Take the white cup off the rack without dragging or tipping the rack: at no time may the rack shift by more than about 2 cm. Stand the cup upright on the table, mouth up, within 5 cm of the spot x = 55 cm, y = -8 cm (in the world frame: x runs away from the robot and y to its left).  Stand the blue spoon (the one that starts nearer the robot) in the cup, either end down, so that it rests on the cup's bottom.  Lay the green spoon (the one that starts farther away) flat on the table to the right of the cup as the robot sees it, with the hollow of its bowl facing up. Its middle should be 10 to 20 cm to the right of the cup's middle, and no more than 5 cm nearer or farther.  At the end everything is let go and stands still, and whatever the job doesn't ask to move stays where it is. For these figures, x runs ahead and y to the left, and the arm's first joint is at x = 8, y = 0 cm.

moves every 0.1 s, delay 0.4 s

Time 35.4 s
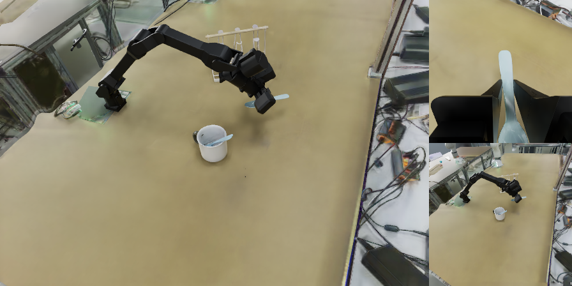C549 R532668436565574515521501402014

R454485446500512500490
R454493445500513500490
R453497446500514500490
R452499445500514500490
R453499445500514499490
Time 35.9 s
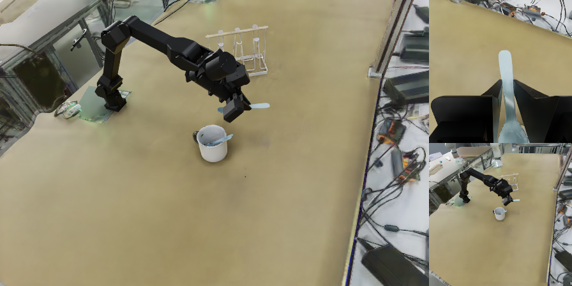C549 R513654414567574504504501400014

R454505446500513499490
R455510447500513500490
R463528457499510500490
R471541467499508500490
R483555480500505500490
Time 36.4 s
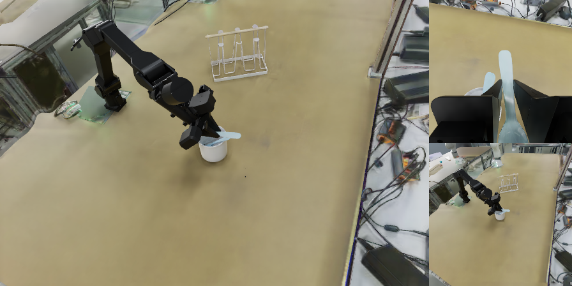C549 R487652384566574486478502402013

R489558487500503500490
R493551492
R495542494500501500490
R497527496
R499517499
